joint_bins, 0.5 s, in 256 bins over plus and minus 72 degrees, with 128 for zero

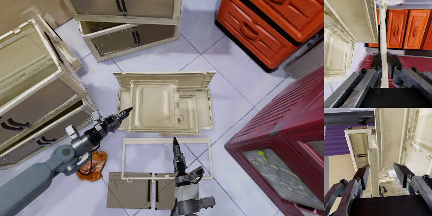R joints -85 63 -6 103 108 24 -16, 406 -74 268, 95 26 -16, -16 -2 -99, 50. L joints 48 -42 27 -80 -132 11 31, 515 111 269, 71 -70 -10, 11 -3 99, 11. Camera 323 -36 1016, 27 3 -96, 9 -100 0

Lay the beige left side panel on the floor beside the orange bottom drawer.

138 134 128 122 126 127 130 137 128 127 128 130 128 130 130 0
